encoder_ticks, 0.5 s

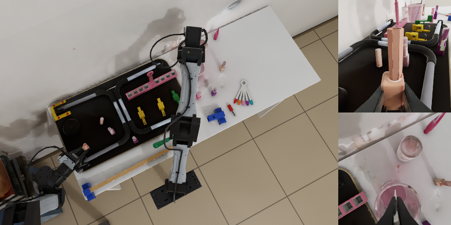R joints -33 130 131 -62 3 -7, 455 -558 174, 37 -32 -87, -47 -87 12, 2. L joints -21 107 24 68 43 15, 314 10 83, 42 -89 -19, -91 -41 -9, 19. Camera 15 -224 1249, 23 -12 -97, -45 -89 0
1674,3523,3535,1344,2088,1966,2,1814,3268,2324,2822,2537,2223,19

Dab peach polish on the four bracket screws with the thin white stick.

1676,3551,3555,1310,2084,1970,0,1814,3268,2324,2822,2537,2223,10
